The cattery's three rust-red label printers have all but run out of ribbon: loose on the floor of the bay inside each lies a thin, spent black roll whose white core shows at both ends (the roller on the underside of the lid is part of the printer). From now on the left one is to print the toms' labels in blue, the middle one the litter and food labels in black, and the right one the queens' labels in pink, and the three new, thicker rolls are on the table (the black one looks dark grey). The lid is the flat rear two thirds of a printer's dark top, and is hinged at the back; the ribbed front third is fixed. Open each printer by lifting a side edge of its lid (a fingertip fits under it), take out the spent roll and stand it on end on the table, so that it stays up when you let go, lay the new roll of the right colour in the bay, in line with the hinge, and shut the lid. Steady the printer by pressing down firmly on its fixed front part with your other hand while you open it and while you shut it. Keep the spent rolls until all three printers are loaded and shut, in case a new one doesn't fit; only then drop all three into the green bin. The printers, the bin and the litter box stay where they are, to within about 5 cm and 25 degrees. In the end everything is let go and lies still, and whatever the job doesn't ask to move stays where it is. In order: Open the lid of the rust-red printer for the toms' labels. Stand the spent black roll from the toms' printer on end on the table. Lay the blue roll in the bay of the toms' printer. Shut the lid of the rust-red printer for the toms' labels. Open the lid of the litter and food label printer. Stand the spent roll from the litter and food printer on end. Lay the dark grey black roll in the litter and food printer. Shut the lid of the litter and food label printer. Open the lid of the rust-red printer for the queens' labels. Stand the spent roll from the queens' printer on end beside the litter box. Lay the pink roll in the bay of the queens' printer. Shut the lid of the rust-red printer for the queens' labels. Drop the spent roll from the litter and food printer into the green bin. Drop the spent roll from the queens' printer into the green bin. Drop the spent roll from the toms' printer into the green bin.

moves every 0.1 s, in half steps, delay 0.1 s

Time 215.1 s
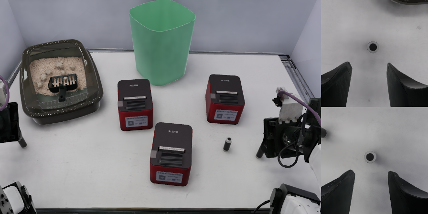C546 R578657364488570570599500516047 L396656370489571569599501515044

L507502504504506498500
L507502504504506498500
L507502504504506498500
L506500503
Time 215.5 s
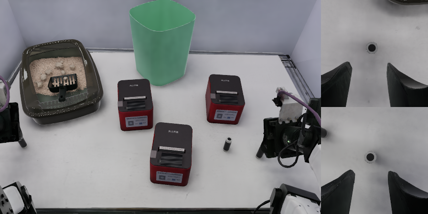C546 R578657364488570570599500517047 L397656370490571570599501514044

hold
hold
hold
hold
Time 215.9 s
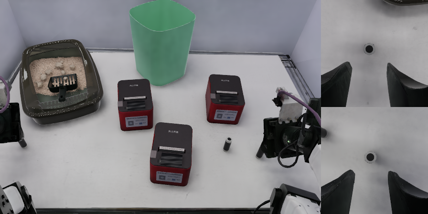C546 R578657364488570570599500517047 L398656371491570571599500512044

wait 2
R499514507 L497518506
R498530514 L496534513
R498550523 L497552521
R497566527 L495558528
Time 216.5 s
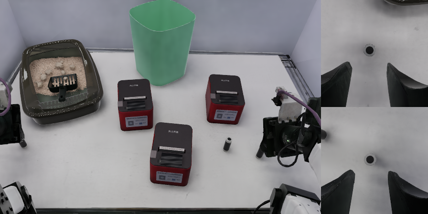C546 R578657365488570570599500517047 L397657371491569572599500512044

R501562525 L493548531
R505548530504506496500 L490534534504498504500
R509532528508506494500 L488522533506496505500
R509528525510506495500 L488518530506496505500
